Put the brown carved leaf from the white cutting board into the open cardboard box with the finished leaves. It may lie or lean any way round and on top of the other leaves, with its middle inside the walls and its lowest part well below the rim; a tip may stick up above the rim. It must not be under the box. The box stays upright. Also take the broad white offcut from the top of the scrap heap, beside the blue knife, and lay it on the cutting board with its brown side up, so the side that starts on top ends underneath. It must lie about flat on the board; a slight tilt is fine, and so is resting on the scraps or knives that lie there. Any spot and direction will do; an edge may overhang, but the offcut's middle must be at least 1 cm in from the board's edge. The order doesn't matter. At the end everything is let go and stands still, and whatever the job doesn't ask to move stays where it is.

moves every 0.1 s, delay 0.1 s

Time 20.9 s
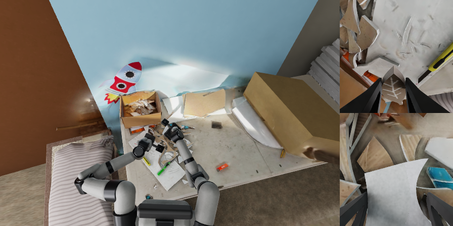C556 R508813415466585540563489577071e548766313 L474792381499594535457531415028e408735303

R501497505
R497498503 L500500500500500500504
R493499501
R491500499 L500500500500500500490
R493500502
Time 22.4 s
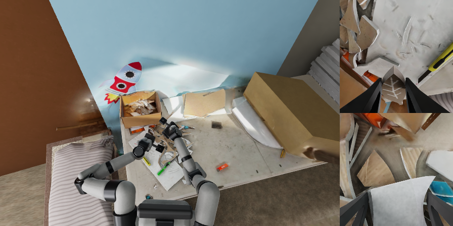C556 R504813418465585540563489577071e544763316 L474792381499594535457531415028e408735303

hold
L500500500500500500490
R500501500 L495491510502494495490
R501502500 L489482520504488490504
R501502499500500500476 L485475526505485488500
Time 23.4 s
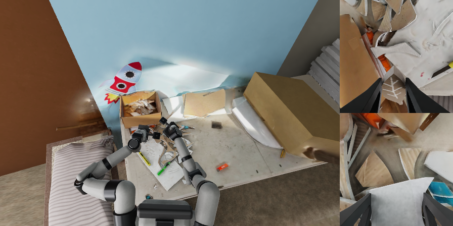C556 R504813418465584541563489577059e544763315 L468780393510590542489543411028e408736303

R499486497500498504490 L496490513502493494490e502499504
R500471495501496508490 L497489513502492492504
R503465493501495509490 L491485517502490492500
R506466488502494510490 L490477523504488490490
R509467483501493513490 L491478524504486488490
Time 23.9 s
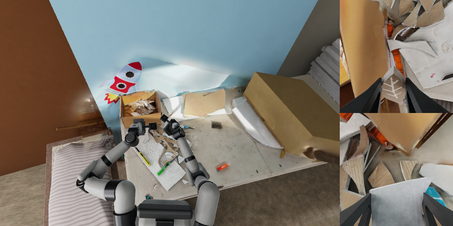C556 R503802418456579542560491580059e548764314 L464773401514587547507546412028e409737305

R512476480501492515490 L491476527504485487504
R511482480502491515490 L492479527503486487500
R509487477502491516490 L494480528504486487490
R509487476502491516490 L495478530505485487490
R510486476502491516490 L498482530504486487504
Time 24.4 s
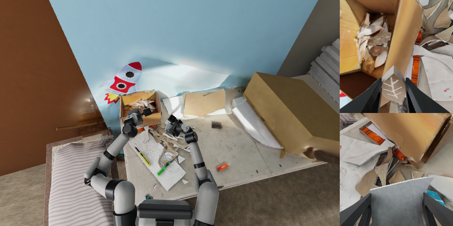C556 R507786408429559538548501588059e558772304 L459761416518580557542546422028e417742312

R508485476502491515490 L499484530504486487500
R507485476503491516490 L500485531504486486490
R505485475503490516490 L501486532504486486490
R503488474503490516490 L502488533504486487504
R500487474503490516490 L504489533504486487500
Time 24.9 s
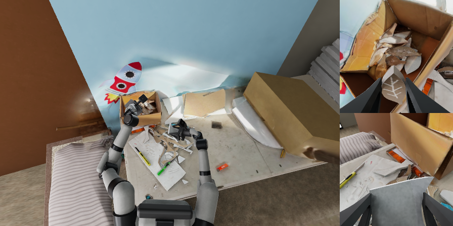C556 R510778399412536531535505594059e559778295 L457755430519572566568539438028e429745320

R497489475503490516490 L504491532504486487490
R494489475503491517490 L503493531504485487490
R491491474503491517490e500507485 L505502527504486487504
R490493474503491517490e503506486 L507508524504487487500
R491497476503491514490 L507522519503488488490
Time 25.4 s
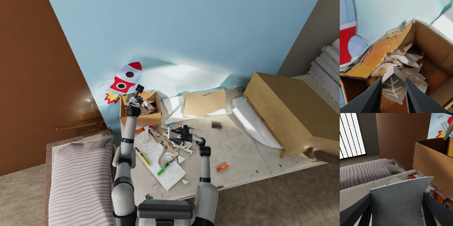C556 R508771385401504517517504599059e556784287 L456752447515563576591522464028e449744329

R488499476502491514490 L506531515503488489490
R490500481501493511490 L507525510502492492504
R489497482502493511490e505501493 L506534505501493492500
R489495481503493512490e509500494 L504534505502492492490
R492499483501494509490 L504535502501493493490
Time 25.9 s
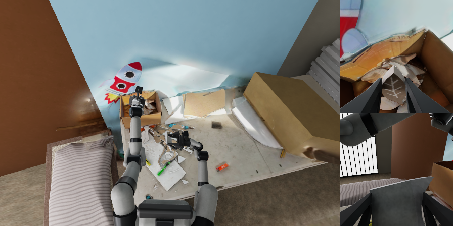C556 R504769377402484506505501600059e555786283 L457761453510557582597511480028e461744330

R498501492500497504490 L506532501500495493504
R498502496 L504524502501495495500
R498500497e514495502 L502520502501496496490
R498500497e517494502 L505511501501498497490
R501502499 L503510500
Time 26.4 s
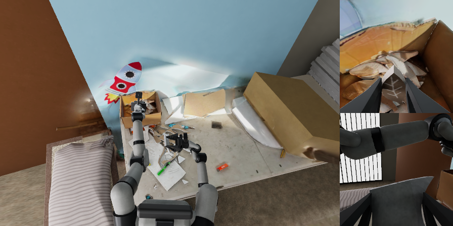C556 R501768373403475500501500600059e558785281 L457775454506555584600502491028e466746329

L502510500500500499504
L501512500
Re513494502 L500511500500499499490
Re515494503 L500510500
L501508500500500499504
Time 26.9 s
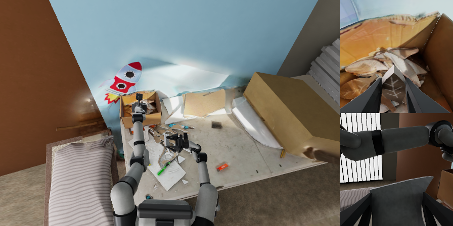C556 R502768373403476500500500600059e561784282 L457780454506554584600501492028e466746329

L502509500
L501507500500500499490
L501505499
Re508496502 L500501500500499499504
Re507497502
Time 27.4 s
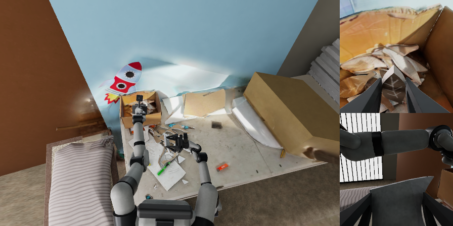C556 R502769373403476500500500600059e563783282 L458783454507555583600500492028e466746329

L500500500500500500490
hold
L501500500500500500504
L501500500500500500517
L501500500500500500516
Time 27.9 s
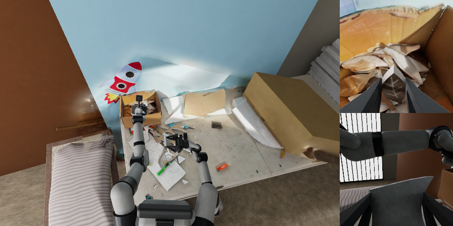C556 R502769373403476500500500600059e565782282 L457784454506555583600500493030e466746329

L501500500500500500512
hold
hold
hold
hold
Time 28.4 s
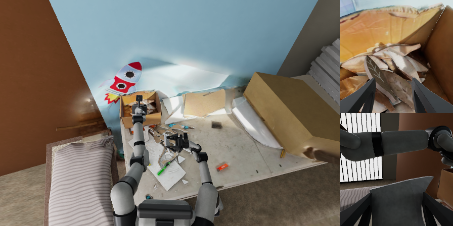C556 R502769373403476500500500600059e565782282 L458783454506555583600500493044e466747329

L499482488500501500500
L499463476501502499500
L501462469504508496500
L500477466505514494500
L499495465504515493505
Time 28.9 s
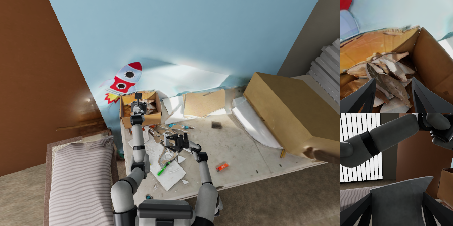C556 R502769373403476500500500600059e565782282 L460767448513550585599498487044e467756324

L504505466504515493505
L519508468505517493509
L522508470506517493507
L521510471506516493510
L522512470506516493507
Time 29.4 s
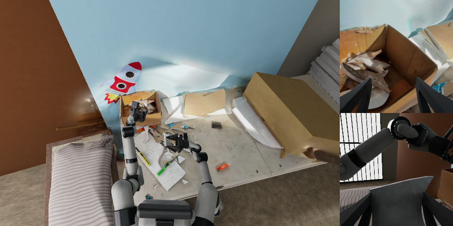C556 R502769373403476500500500600059e565782282 L465765430544536582589487457055e458773310

L523511470506517493510
L523510470506517493507
L521509470507516493511
L521509470507516493508
L519511469506516493510
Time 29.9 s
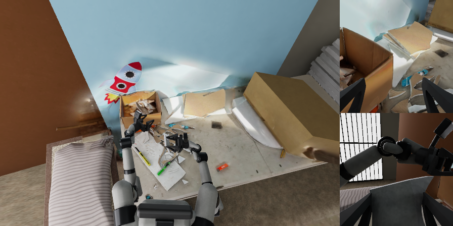C556 R502769373403476500500500600059e565782282 L477768416570519568571484431071e455781298

L518510469506516493507
L516509468506517493509
L514509468506517493506
L512510468507516493500
L511513467506516493500
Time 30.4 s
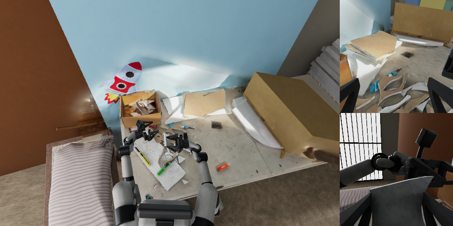C556 R502769373403476500500500600059e565782282 L485770402587503548548486414083e454785290

L509513467505516493500
L507512467506516493500
L506510469506515494500
L505510473504513495500
L504508478504510496500e479498492
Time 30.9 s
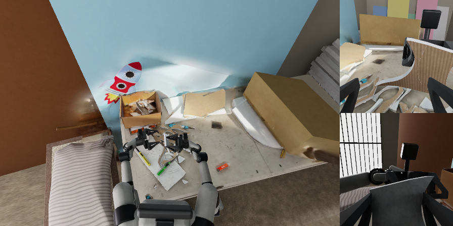C556 R502769373403476500500500600059e565782282 L490775385597486520519492402083e453787284

L502505487502506498500e474497494
L500507490501505499500
L500504490502505498500
L502503488502506498500e484496498
L503503489501505498500e479494498
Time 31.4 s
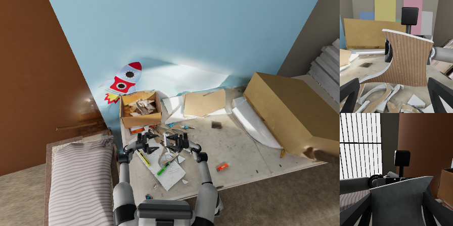C556 R502769373403476500500500600059e565782282 L491777378597479509508496400083e447787281

L500505492501504500500
L500503494502504500500
L502501492502504499500
L502501492501504498500e482493501
L501501494501503499500e482493501
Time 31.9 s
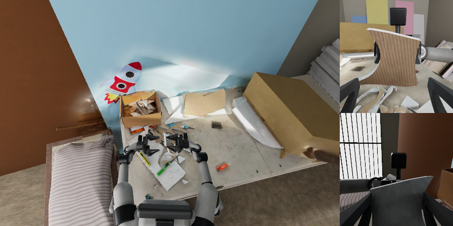C556 R502769373403476500500500600059e565782282 L492778374597478503502498400083e442786281

L498504499
L497500502
L498500501
L498501500
hold
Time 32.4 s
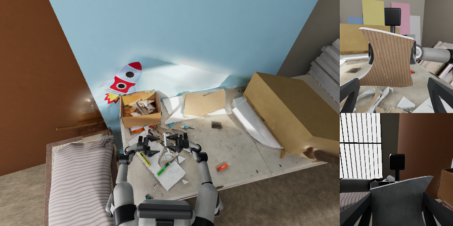C556 R502769373403476500500500600059e565782282 L493779372597476499499499400083e438784281

hold
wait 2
L511497502499498499500
L519495503498496498500
L524494502498497497500
L520497500498498497500e500500498
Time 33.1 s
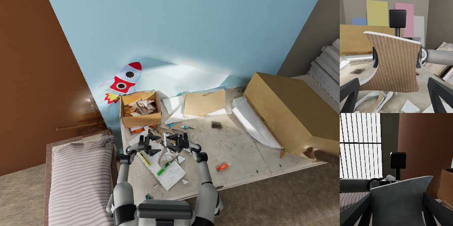C556 R502769373403476500500500600059e565782282 L496777374597475503503498400083e439784281

L515499500e496498500
L511498499
L509497500
L508497500
L508497500
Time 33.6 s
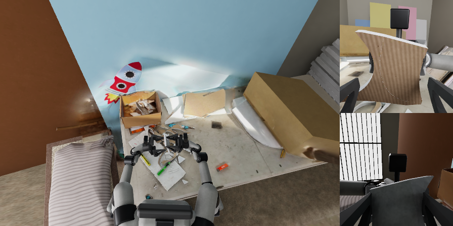C556 R502769373403476500500500600059e565782282 L502777374596473506505495400083e439785281

L508497500
L510497500
L510496500
L508497500500501500464
L505498499500501500464
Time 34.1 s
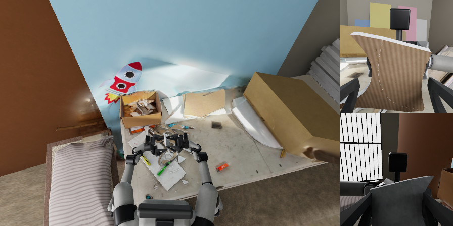C556 R502769373403476500500500600059e565782282 L505776374596473506505496400077e440785281

L503499500500500501477
L503499499500500500486
L503499499500500500486
L503499499500500500486
L503499499
L502499499
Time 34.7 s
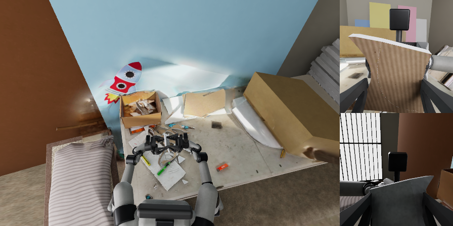C556 R502768373403476500500500600059e565782282 L505776374596474506505496400062e440785281

L502499500
L502500500
L502500499
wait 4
R499500500500500500520
R499501500500500500520
R499501499500500500515
L498501501
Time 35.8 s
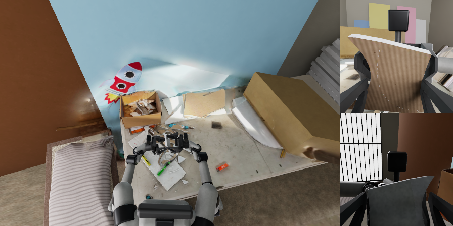C556 R502768373403476500500500600076e565782282 L506775374596473505504496400062e440785281

L498501501
L498501501
hold
R515496502
R529492503
R539491504
R524495502
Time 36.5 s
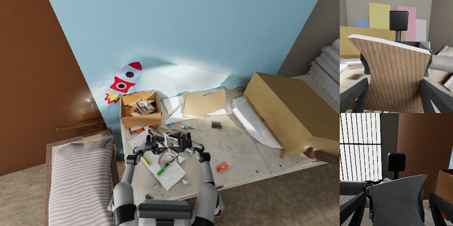C556 R506767373403475500500500600077e566782282 L506775374596473505505496400062e440785281

R522496501e519490503 L501502495501502505490
R530497502e523487503 L502505490503504509490
R539498504 L503505488504504511490
R525498503 L502502492503503507490
R524496502 L503502491503504507490
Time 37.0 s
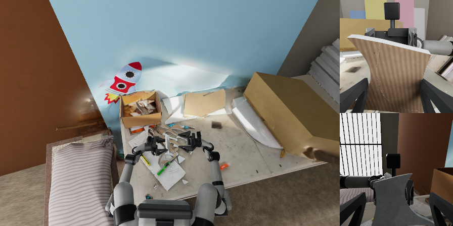C556 R522765374403476501501500600077e576777282 L506777372599483502502500400062e437784281

R530496502e519486503 L504505489504505510490
R540497504e523481504 L505505486505505512490
R526497503 L503502491503503507490
R510497501 L504504489503504509490
R502498500 L505508484505506514490
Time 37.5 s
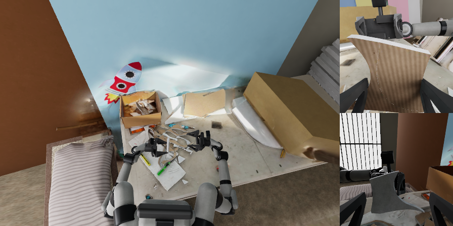C556 R535765375403476501501500600077e582772283 L506779368600497497497506400062e432782281

R502498500e510490502 L505507481507507517490
R502498500e512488502 L504507482507507518490e477484503
R503499501 L503509481506507518490e478484503
R502499502 L503508482506506517490
L503508483506506517490
